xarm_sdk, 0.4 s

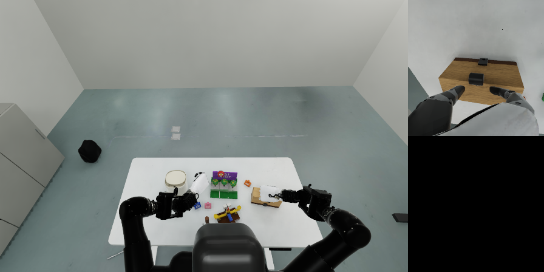R 403 -315 92, 16 -24 -96, 24 95 -20, 36, tips -25 132 202, -32 183 214, -39 127 163, -60 130 156, -81 134 150. L 510 70 109, 52 18 -84, 47 -87 10, 22, tips 29 116 189, 30 175 200, 37 127 148, 58 132 141, 79 136 135. Camera -72 22 1126, 69 1 -73, -2 -100 -3
right.set_servo_cartesian([403.1, -314.7, 91.8, -168.0, 12.0, 168.2])
right.set_gripper_position(332)
right.move_thumb(-25.3, 131.6, 202.1)
right.move_index(-31.8, 183.3, 213.8)
right.move_middle(-38.9, 127.5, 163.0)
right.move_ring(-60.2, 130.2, 156.0)
right.move_little(-81.5, 133.7, 150.1)
left.set_servo_cartesian([509.7, 70.4, 109.3, 173.0, -32.7, 32.2])
left.set_gripper_position(205)
left.move_thumb(29.0, 116.0, 188.9)
left.move_index(30.4, 174.8, 199.6)
left.move_middle(36.9, 126.9, 148.1)
left.move_ring(58.4, 131.9, 141.4)
left.move_little(79.5, 135.9, 134.8)

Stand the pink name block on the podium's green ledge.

right.set_servo_cartesian([403.4, -314.7, 92.0, -168.0, 12.0, 168.1])
right.set_gripper_position(368)
right.move_index(-31.8, 183.0, 213.8)
left.set_servo_cartesian([545.7, 98.7, 164.3, 167.6, -38.4, 37.8])
left.set_gripper_position(256)
left.move_thumb(29.0, 116.3, 188.9)
left.move_index(30.4, 174.3, 199.5)
